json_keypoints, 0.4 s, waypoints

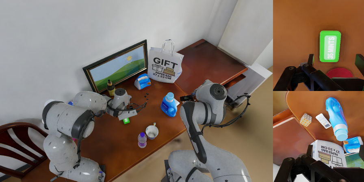R 345 -358 396, 46 0 -89, -2 100 -2, 89. L 412 72 75, 0 0 -100, -29 96 0, 81. Camera -151 -28 1222, 57 0 -82, -4 -100 -3
{"right": {"points": [290.2, -357.8, 502.8, 346.1, -412.7, 396.9, 343.8, -303.9, 395.2]}, "left": {"points": [411.6, 71.8, 194.7, 396.9, 120.2, 74.8, 426.3, 24.1, 74.6]}}

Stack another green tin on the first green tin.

{"left": {"points": [411.7, 69.9, 131.3, 397.3, 118.0, 11.5, 426.7, 22.7, 11.2]}}
